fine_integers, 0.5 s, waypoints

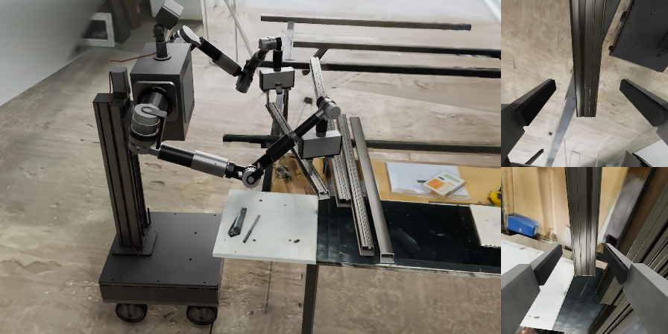R 668 -227 65, -1 -1 -100, 96 27 -1, 48. L 508 322 69, 0 0 -100, -96 -29 0, 72. Base. Camera 490 -1925 1241, -4 82 -56, 100 5 0
66844,-22747,6483,-18947,-25043,131,4800,50844,32182,6915,-25180,18770,23,7181,0,0,0

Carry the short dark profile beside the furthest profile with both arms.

67209,-22855,6075,-18739,-25173,86,7196,50989,31772,6023,-25229,18712,-14,7158,0,-1,-3
